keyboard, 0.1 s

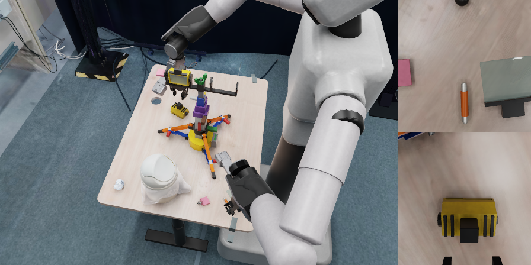R -86 1005 953, 0 100 1, -81 0 58, 37. L 131 1057 442, 0 100 1, 92 0 38, 18. Camera 1121, 0 80 60, 100 0 0

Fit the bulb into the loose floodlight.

R> f1 L> x1
